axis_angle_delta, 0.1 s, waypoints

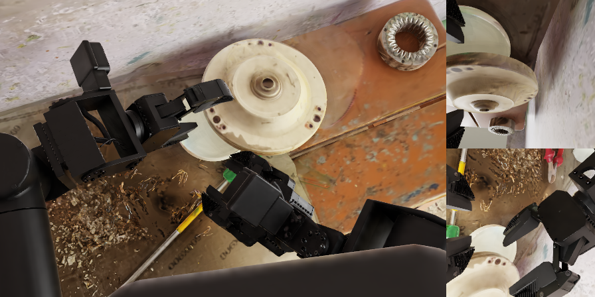R 273 -39 84, 64 31 -70, 53 -84 11, 35. L 377 -70 74, 8 -75 -65, 6 -65 76, 82. Camera 153 6 891, 20 -8 -98, -36 -93 0

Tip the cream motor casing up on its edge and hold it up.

right position: 0.1 0.1 0.0; rotation: -0.46 -0.88 -0.12 0.3; gripper: 3.4
left position: 0.0 0.0 -0.1; rotation: 0.99 -0.01 -0.11 0.2
